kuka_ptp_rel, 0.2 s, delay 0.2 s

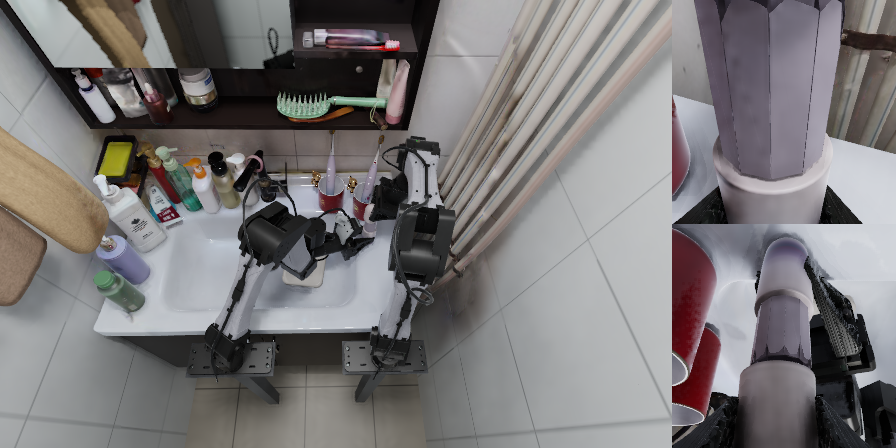R joints -10 106 92 -78 -26 84, 343 -175 142, 4 43 -90, -100 9 0, 38. L joints -35 134 47 77 35 5, 340 -169 33, 33 -93 -13, -94 -34 2, 39. Camera -191 -49 917, 54 -3 -84, -2 -100 2

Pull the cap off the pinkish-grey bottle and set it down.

R: PTP_REL {A1 0.01, A2 0.11, A3 0.04, A4 -0.06, A5 0.02, A6 0.01}
R: GRIP(0.0)
L: PTP_REL {A1 0.00, A2 -0.47, A3 0.36, A4 -0.61, A5 0.60, A6 0.13}
L: GRIP(0.0)
